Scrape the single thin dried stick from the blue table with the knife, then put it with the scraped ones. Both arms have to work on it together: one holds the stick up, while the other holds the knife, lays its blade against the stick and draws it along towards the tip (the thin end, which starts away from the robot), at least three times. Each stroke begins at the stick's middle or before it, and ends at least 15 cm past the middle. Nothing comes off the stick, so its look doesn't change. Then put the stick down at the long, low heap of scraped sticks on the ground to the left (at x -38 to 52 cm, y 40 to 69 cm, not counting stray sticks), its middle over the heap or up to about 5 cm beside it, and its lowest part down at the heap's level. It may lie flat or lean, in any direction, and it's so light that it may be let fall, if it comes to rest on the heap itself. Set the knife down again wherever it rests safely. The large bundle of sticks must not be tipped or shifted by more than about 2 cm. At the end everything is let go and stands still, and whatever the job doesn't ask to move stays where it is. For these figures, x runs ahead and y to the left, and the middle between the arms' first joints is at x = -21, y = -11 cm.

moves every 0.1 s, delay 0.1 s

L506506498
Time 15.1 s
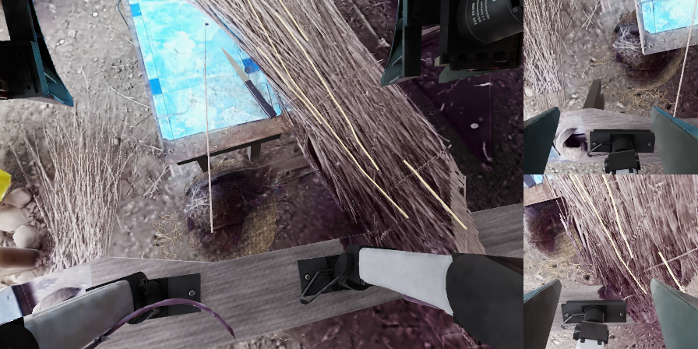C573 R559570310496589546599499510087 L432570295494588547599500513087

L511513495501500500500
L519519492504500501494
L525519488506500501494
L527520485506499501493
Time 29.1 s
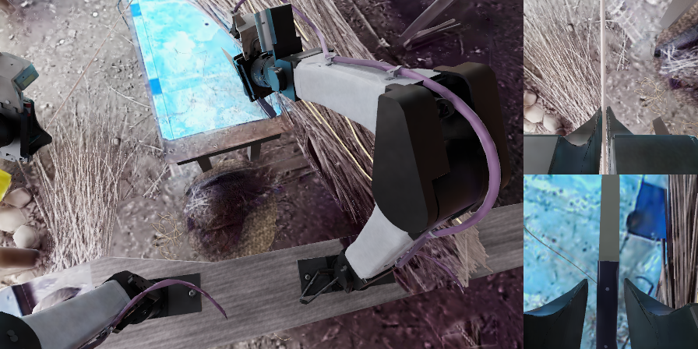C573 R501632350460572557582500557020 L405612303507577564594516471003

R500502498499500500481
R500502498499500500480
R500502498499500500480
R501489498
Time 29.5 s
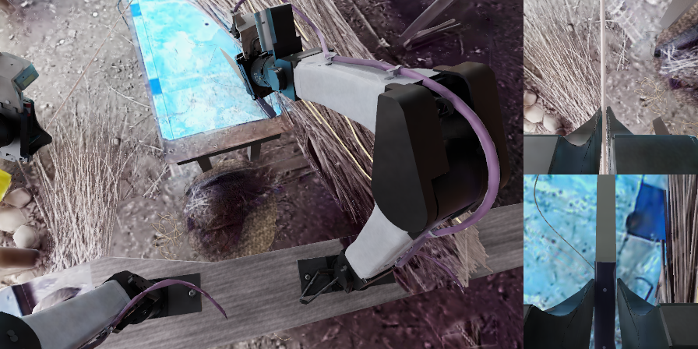C573 R501632350460572557582500557021 L405612303507577564594516471003

R501476498498500501490
R501462498495502506490
R500447501494504512490
R499444507498505514490
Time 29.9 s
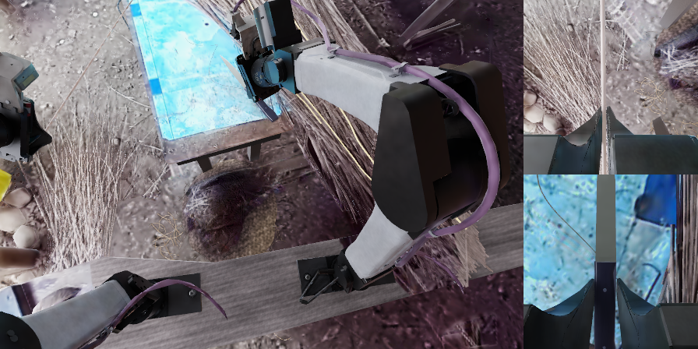C573 R502630345460579546582508556021 L405612303507577564594516471003

R498436510499506517490
R498432504496506519490
R497426503495507522490
R495423503495507523490
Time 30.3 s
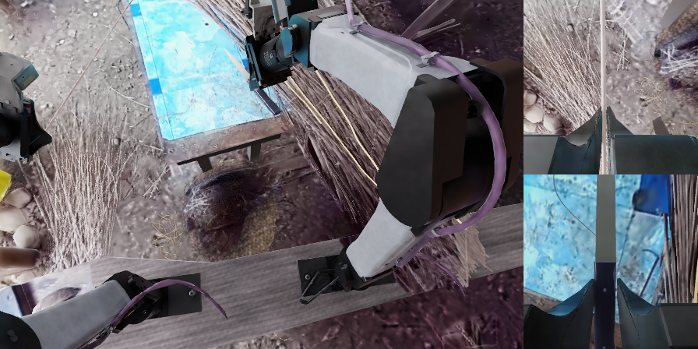C573 R504620345453579540584526548021 L405612303507577564594516471003

R488425496494507524490
R481427492494506524490
R473436486494506522490 L501499500501502503498
R468441484495506519490 L501498501503504507498
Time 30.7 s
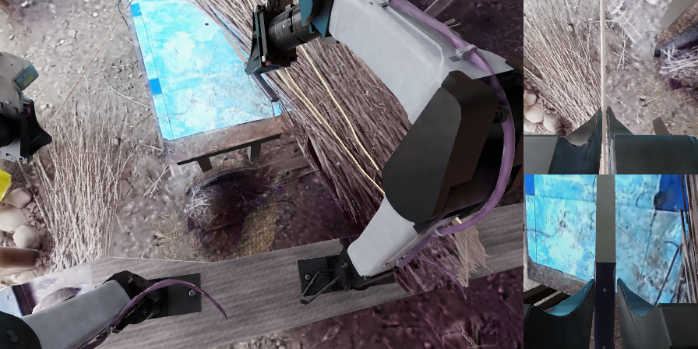C573 R500607344440573533580549536021 L404612303507576564594516471003

R465447480496506517490 L502497502504508513498
R460448477498504515490 L506498499505511517498
R459449476500504514490 L510500498505514519498
R460450477500504514490 L510501497505514520498
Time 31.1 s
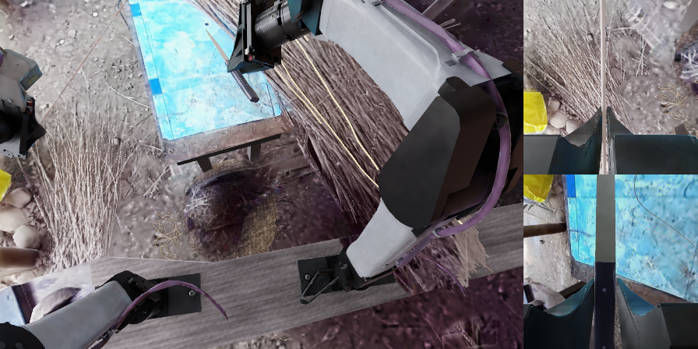C573 R488602338434569529575561526021 L403609306500571570588534466003

R462453476499505514490 L509501497506514520498
R464457475498505513490 L509502497506514520498
R466460473497505513490 L509502497507514520498
R466461473496505512490 L510503498507515520498
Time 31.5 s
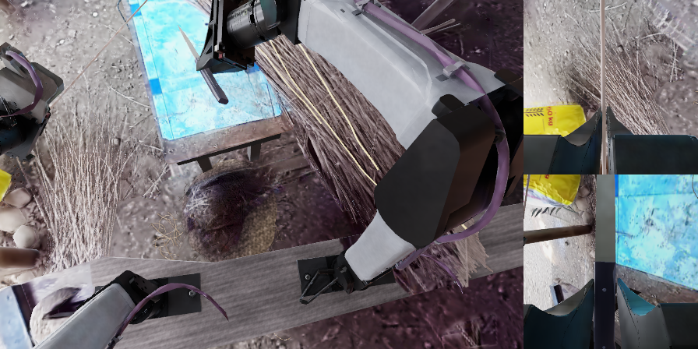C573 R475596333428563527569570521021 L404607308495562578573556461003

R467461473496506512490 L511503498508515519498
R467461474497506512490 L512503500509516518498
R468461475497507512490 L514503500510517516498
R469461476497507512490 L515504500510517516498
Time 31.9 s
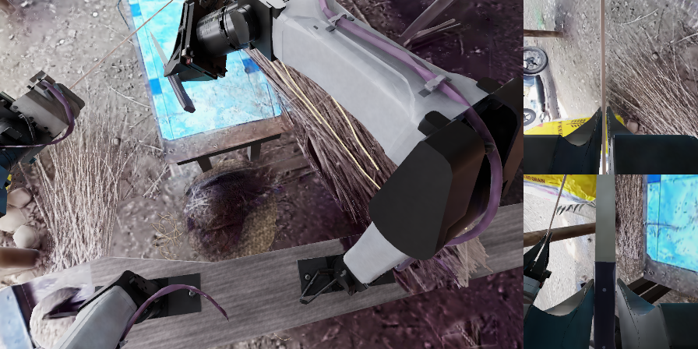C573 R462593325423559524563577512021 L404605310493550586553575461003

R475462479497507511490 L516504500511517515498
R480463482498506510490 L514504498511516515498
R491466489501506508490 L514504498512516514498
R498469494503505506490 L514505498512516513498
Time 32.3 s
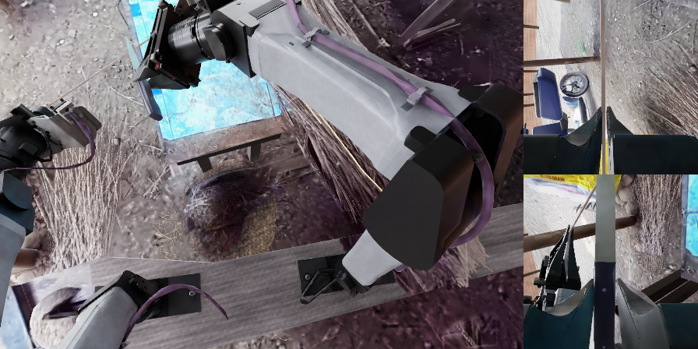C573 R453590320420555523557582505021 L406602312498534594532589469003

R504481495505504504490 L515506498512517512498
R506490493506503504490 L515511498511517510498
R507497492506503503490 L516514498508515506498
R507498491505502503490 L516514497504512503498
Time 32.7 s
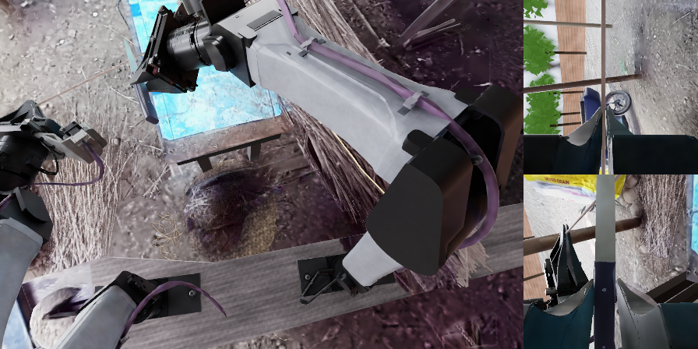C573 R453593320419554524556583504021 L406600313506518598513598482002

R506497492504502502490 L515511496502510501498
R505494493504502502490 L512508496502507500498
R505493493504502502490 L511507496501506498498
R504494493503502501490 L511507496500505497498
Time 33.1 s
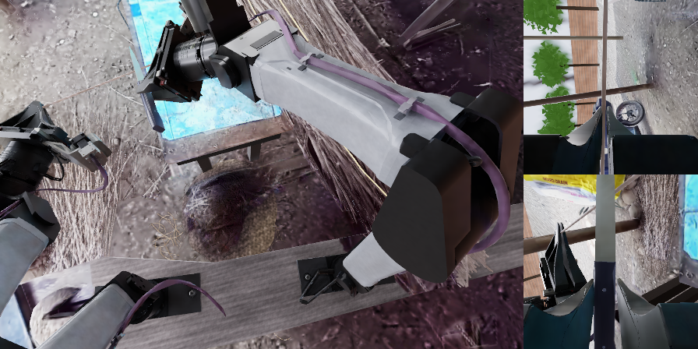C573 R454596319418552525555583506021 L408601313510515598508598484003

R505496493503502501490 L510507496500504496498
R504497493503502501490 L510506496500504496498
R504498493502502501490 L508504497500503497498
R504497493502502501490 L505501498500502497498
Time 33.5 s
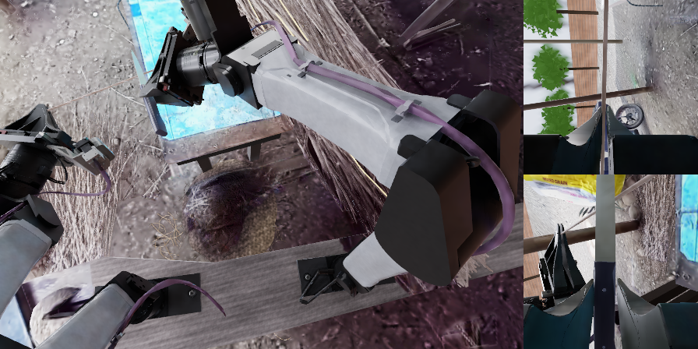C573 R454599319418552525555584506021 L409603312513515598509598483003

R504495493 L503499499
R504493493 L502498499
R504493494 L502498500
R503494494 L501498500
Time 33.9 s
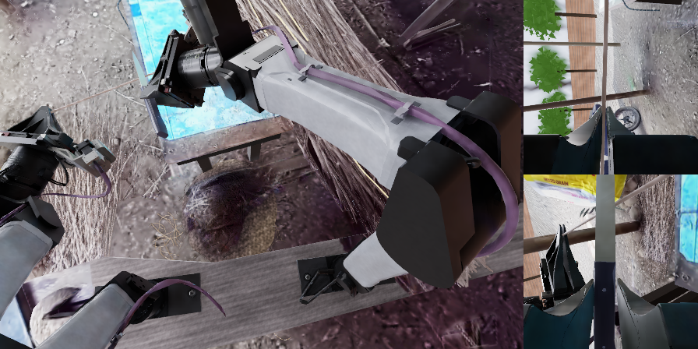C573 R454599318418551526554584506021 L410603312514515598511598483003

R503494494 L501498500
R503494494 L501497500
R502494495 L500497500
R501496496 L499498500
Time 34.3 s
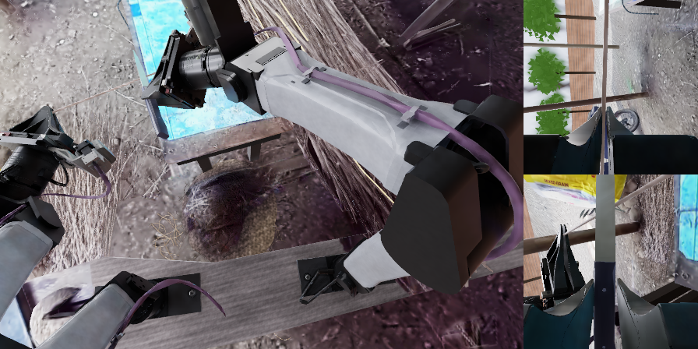C573 R455598318418551528554584506021 L411603312515515598511598484003

R500497497 L498500500
R500498498 L497501500
R500498498 L497501500
R500499498 L497501500
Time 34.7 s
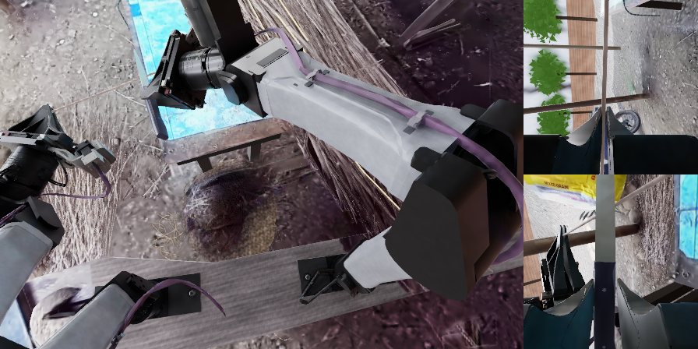C573 R455598317419551528554584506021 L411602312516514598511598484003

R500499498 L497501500
R500499499 L497501500
L497501500
L497501500
L497501500
L498501500
L498501500
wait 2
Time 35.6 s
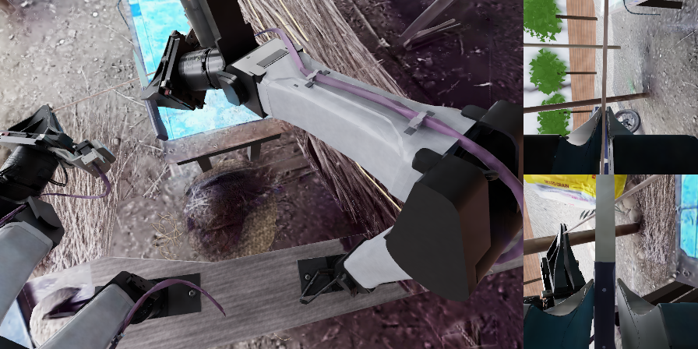C573 R455597317418551528554584506021 L410602312515515598511598484003

hold
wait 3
R509500506
R517501511
R529502517
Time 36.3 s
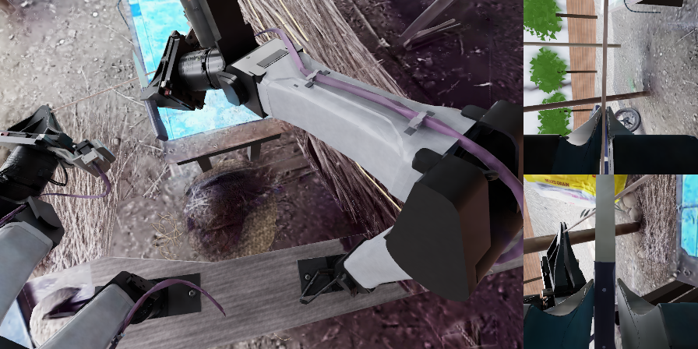C573 R457597317417550526553584506021 L410602312514515598510598484003

R538503524
R542503527
R542503527503500498490
R542503526503500498490
